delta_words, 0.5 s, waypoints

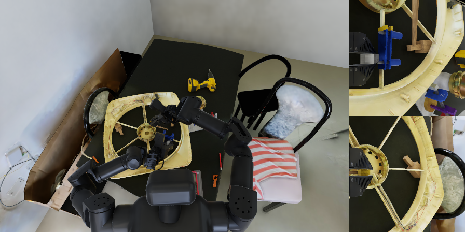R -154 1017 657, -61 76 21, 32 0 95, 11. L -57 1116 567, 24 70 67, 94 0 -33, 18. Camera 1185, -1 82 57, 100 2 0

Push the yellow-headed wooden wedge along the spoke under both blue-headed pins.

R left 46 down 31 away 2 cw 1 tipleft 1 close 11 L close 18
